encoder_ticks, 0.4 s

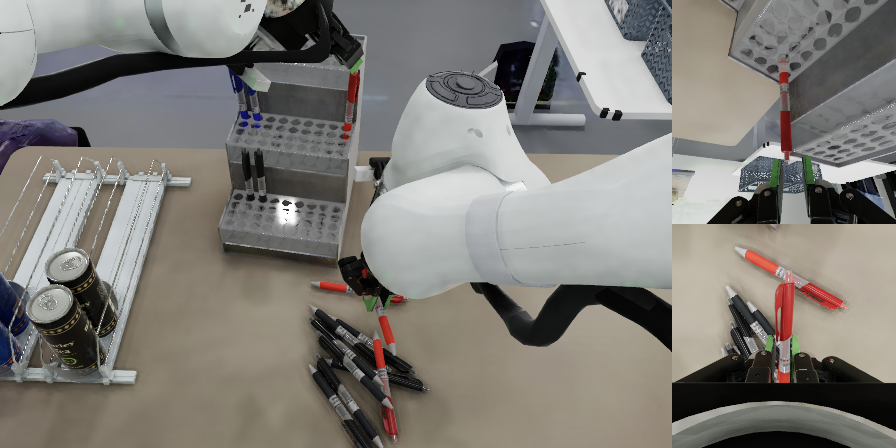R joints 35 4 2 -130 11 141 15, 427 -64 74, 0 16 -99, 28 -95 -16, 13. L joints -16 22 -16 -88 -10 143 -148, 679 -23 272, 35 -48 -81, 81 58 0, 20. Camera 8 5 719, 65 -2 -76, 0 -100 2
2442,2093,2075,570,2168,3647,2214,13,1862,2296,1862,1044,1939,3677,358,20

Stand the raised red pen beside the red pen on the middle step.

2419,2038,2083,526,2479,3693,1783,0,1886,2197,1847,950,1900,3661,385,34
